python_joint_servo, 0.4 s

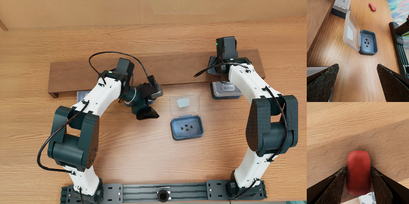R joints 5 113 78 -26 10 18, 475 -247 80, 49 -15 -86, -28 -96 1, 50. L joints -17 110 72 -47 47 57, 304 27 97, -16 -72 -68, -94 -10 32, 81. Camera 20 36 903, 35 -1 -94, -3 -100 -1
right.servo_j([0.090, 1.977, 1.368, -0.461, 0.182, 0.314])
right.gripper.move(0.050)
left.servo_j([-0.297, 1.913, 1.256, -0.821, 0.828, 0.998])
left.gripper.move(0.081)

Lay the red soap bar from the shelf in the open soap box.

right.servo_j([0.089, 1.923, 1.508, -0.659, 0.179, 0.314])
right.gripper.move(0.046)
